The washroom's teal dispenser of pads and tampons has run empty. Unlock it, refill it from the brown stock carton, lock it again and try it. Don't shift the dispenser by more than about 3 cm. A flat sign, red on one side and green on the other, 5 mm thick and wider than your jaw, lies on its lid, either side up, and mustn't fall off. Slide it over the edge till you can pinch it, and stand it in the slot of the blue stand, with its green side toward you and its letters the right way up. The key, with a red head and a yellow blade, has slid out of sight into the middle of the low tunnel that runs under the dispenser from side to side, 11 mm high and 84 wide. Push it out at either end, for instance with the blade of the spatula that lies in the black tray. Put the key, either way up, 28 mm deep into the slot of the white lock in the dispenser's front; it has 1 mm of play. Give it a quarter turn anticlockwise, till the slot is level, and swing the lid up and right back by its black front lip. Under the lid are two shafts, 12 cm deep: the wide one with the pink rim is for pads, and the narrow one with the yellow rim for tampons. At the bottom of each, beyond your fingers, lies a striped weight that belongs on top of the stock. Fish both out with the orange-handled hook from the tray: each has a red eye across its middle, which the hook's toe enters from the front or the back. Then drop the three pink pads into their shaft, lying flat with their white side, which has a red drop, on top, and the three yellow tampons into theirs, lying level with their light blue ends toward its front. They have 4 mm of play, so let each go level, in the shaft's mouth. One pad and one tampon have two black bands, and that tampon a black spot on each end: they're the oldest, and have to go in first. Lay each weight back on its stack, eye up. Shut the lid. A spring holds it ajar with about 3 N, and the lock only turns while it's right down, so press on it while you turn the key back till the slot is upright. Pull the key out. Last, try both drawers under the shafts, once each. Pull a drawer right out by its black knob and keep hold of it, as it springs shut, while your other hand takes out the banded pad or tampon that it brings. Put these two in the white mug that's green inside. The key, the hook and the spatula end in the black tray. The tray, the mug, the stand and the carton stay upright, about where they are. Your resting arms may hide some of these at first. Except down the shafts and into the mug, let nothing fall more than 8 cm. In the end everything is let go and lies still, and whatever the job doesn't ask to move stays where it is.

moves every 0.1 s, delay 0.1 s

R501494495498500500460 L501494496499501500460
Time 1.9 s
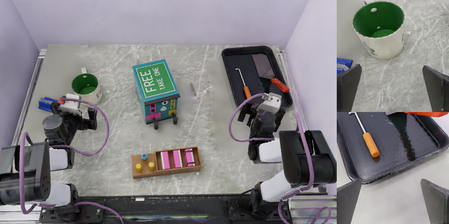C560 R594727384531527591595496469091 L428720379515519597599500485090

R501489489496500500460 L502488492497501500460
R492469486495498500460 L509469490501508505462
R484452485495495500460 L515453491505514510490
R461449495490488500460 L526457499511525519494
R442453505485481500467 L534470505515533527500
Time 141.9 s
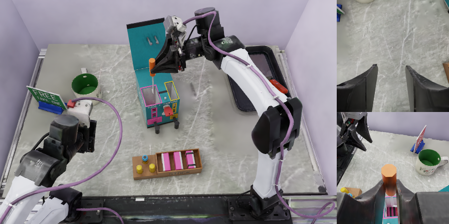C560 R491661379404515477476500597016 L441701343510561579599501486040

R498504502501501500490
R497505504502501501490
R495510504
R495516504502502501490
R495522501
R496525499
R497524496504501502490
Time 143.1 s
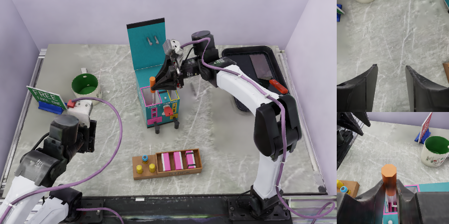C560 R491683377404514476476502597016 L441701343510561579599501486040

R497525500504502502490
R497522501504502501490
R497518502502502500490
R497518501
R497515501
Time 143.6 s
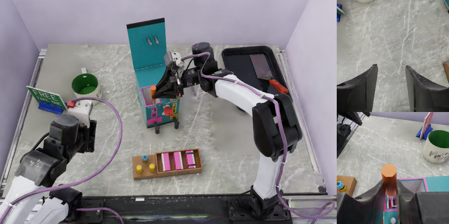C560 R491691375404513477476499597016 L441701343510561579599501486040

R497514501
R497513501
R497512501
R497513501
R497513501
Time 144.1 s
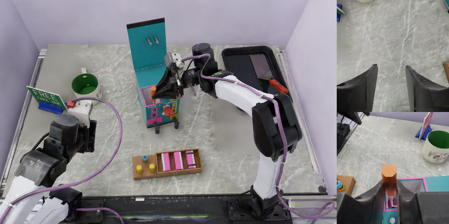C560 R491691375404513477476498597016 L441701343510561579599501486040

R497512501498502498490
R498509502
R499504502
hold
hold
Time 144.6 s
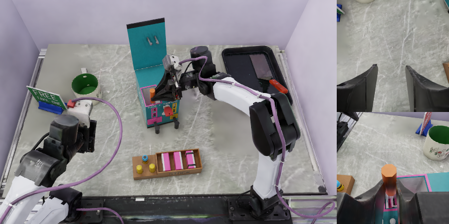C560 R491695376404514478478500598016 L441701343510561579599501486040

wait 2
R501499502
R501499504
R500499509
R499498513
R498496517
R498493518
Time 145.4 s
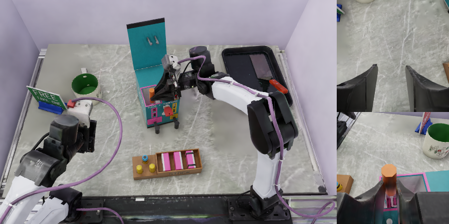C560 R490696377404515478478501598016 L441701343510561579599501486040

R499493516
R500493514
R502493510
R503493507
R504493505
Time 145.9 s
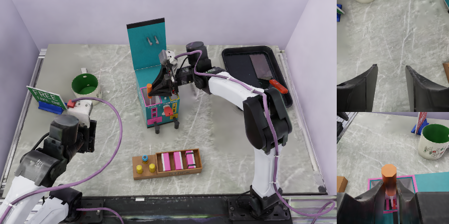C560 R488696381404515478478501598016 L441701343510561579599501486040

R504493504
R504490504
R504487504
R504482502
R503479500
